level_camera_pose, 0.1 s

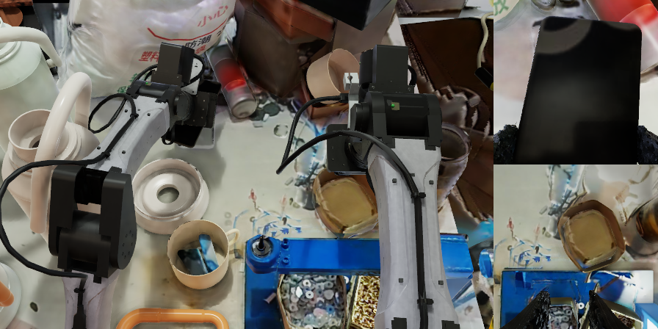R 160 622 446, 0 90 44, 100 0 -1, 29. L -116 782 688, 10 78 62, 99 1 -16, 79. Camera 886, 0 82 57, 100 0 0
R540655361500590544600500499029 L471695422510578562599501484079

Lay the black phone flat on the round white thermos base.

R540655361500590544600500499028 L472694423510576564599500484069
